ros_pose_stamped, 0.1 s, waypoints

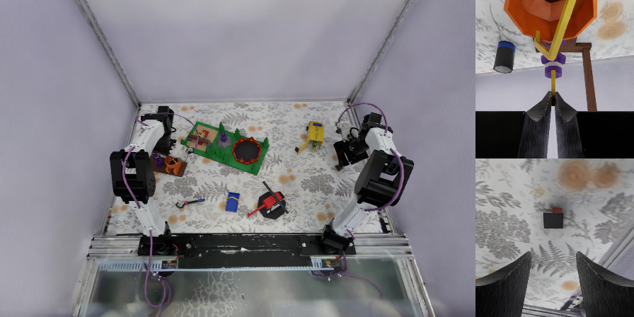R 323 -434 84, 24 9 -97, 34 -94 -1, 56. L 368 386 122, 7 31 -95, -97 23 0, 4. Camera -170 14 965, 51 2 -86, 0 -100 -2
right_pose: {position: {x: 0.3230, y: -0.4341, z: 0.0837}, orientation: {x: -0.977, y: -0.169, z: -0.126, w: 0.025}}
right_gripper: {position: 0.0557}
left_pose: {position: {x: 0.3681, y: 0.3860, z: 0.1221}, orientation: {x: -0.613, y: 0.774, z: 0.100, w: 0.125}}
left_gripper: {position: 0.0038}

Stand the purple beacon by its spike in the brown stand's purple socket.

right_pose: {position: {x: 0.3226, y: -0.4337, z: 0.0841}, orientation: {x: -0.977, y: -0.168, z: -0.129, w: 0.024}}
right_gripper: {position: 0.0550}
left_pose: {position: {x: 0.3636, y: 0.3854, z: 0.1068}, orientation: {x: -0.613, y: 0.774, z: 0.105, w: 0.119}}
left_gripper: {position: 0.0000}
